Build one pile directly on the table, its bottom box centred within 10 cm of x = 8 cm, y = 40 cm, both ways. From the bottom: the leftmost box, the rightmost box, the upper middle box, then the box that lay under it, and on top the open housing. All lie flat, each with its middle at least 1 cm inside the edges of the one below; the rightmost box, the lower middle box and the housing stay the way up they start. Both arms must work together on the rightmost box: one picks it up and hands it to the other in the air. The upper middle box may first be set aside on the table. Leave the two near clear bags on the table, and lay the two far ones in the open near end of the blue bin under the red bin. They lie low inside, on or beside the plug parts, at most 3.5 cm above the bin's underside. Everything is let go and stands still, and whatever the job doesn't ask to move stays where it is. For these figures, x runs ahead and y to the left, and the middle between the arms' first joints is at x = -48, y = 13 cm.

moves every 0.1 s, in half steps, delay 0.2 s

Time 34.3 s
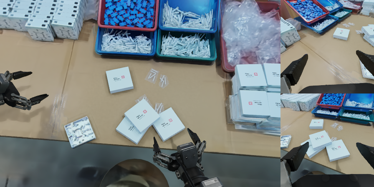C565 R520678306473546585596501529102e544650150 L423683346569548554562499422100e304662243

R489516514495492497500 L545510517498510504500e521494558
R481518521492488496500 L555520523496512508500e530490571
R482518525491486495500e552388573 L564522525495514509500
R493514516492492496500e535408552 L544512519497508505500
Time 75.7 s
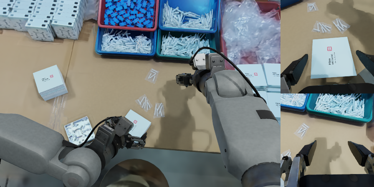C565 R541692359492582557599500515073e544583238 L496711320539571559583500444100e383639308

L500508500
L500502500500500500460
L499502498500500500460
L499502498500500500460
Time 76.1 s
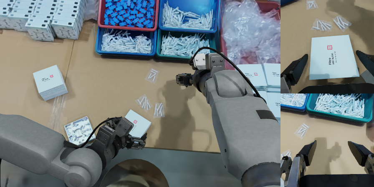C565 R541692359492582557599500515073e544583238 L496713320539571559583500444095e383640307

L499502498500500500460
L499502498500500500460
L499502498500500500460
L497474500
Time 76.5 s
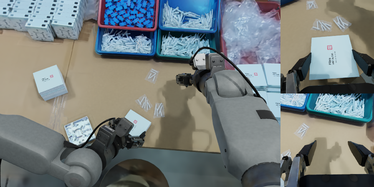C565 R541692359492582557599500515073e544583238 L496713320539571559583500444084e383640307

L496446501
L477436516502506499490
L459446529502512499490
L443458534502510499490
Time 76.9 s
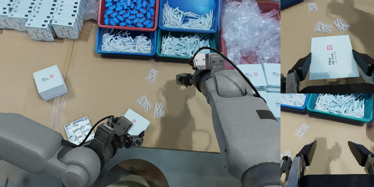C565 R541692359492582557599500515073e544583238 L494706321540571558582500442084e378637308

L444464530500510497490e407478496
L442472530502512499490e401484490
L438476535502512499490
L461482522502508499490
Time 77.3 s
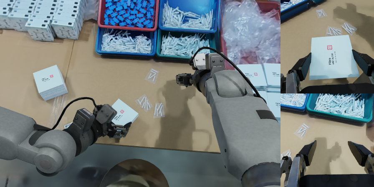C565 R541692359492582557599500515073e544583238 L482701327545571554577500436084e362631308

L461482524502508499490
L451482522500514500490
L430478541503510500490
L459482526502506499490e443496477
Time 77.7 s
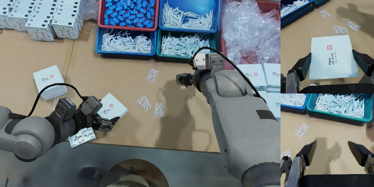C565 R541692359492582557599500515073e544583238 L472698332549571550571500430084e347627305

L459486523500506500490e444500473
L452482524500512500490
L434478539503510500490
L460480527502506499490
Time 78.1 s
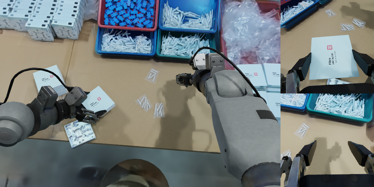C565 R541692359492582557599500515073e544583238 L462696337553572546566500424084e333625299

L458486527502506499490
L447484530502512499490
L427484547501508502490
L454486532
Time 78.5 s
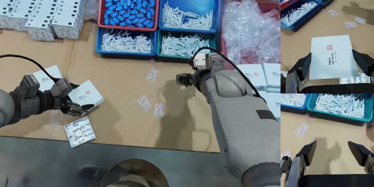C565 R541692359492582557599500515073e544583238 L454693340557571542560499420084e323622293

L456492531503506500490
L447496530502514499490e466478468
L426498548501508502490e464476462
L451496535
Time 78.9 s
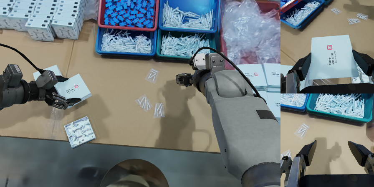C565 R541692359492582557599500515073e544583238 L445692345560571537553500415084e315619286

L456496531500504500490
L452498526500510500490
L440498541503506500490
L456498531502506499490
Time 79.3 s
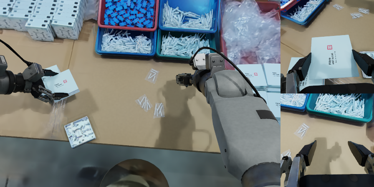C565 R541692359492582557599500515073e544583238 L432692351562571533547500412084e310616281

L471498524
L475496520503502500490
L479494515
L478496518500502500490
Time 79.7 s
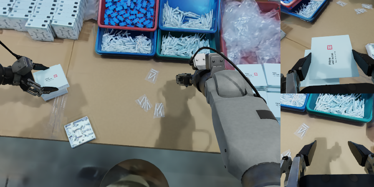C565 R541692359492582557599500515073e544583238 L427693354563571531544500410084e308615278

L481496515e500486500
L483494517e500484500
L486496511503502500490
L488496510
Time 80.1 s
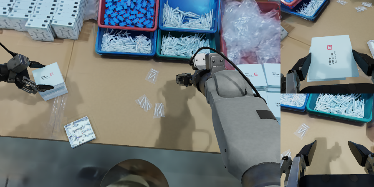C565 R541692359492582557599500515073e544583238 L423693357564571529542500409084e307614277

L486496511500502500490
L490494510
L496494511
L499494506
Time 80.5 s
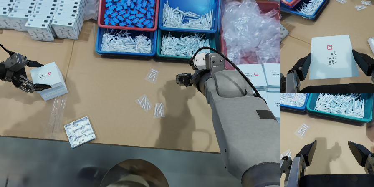C565 R541692359492582557599500515073e544583238 L420693358564571528540500408084e307613277

L501494504
L501494504
L501494504
L500496503
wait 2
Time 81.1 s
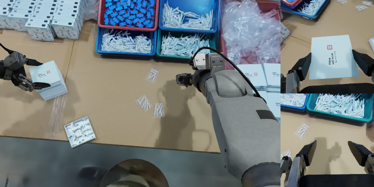C565 R541692359492582557599500515073e544583238 L420693358564571528540500409084e307613277

hold
L500506500
L500514500
L500522500
L499526498
L499518498500500500518
L499510498500500500518
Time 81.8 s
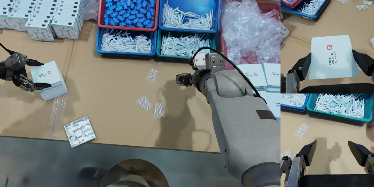C565 R541692359492582557599500515073e544583238 L421694359565571529540500408084e307614278

L499504498498498501515
L497504500498498501506
hold
hold
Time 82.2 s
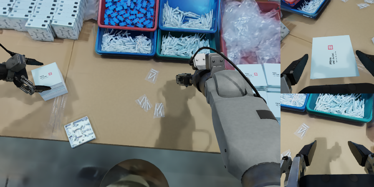C565 R541692359492582557599500515073e544583238 L420696359564571529541500409100e308614278

hold
R488500505500506500500 L502472496
R476500509500512500500 L503442495
R458500511500512500500 L521440475
R452500514500514500500 L532462451
R450502512500516500500 L538480433
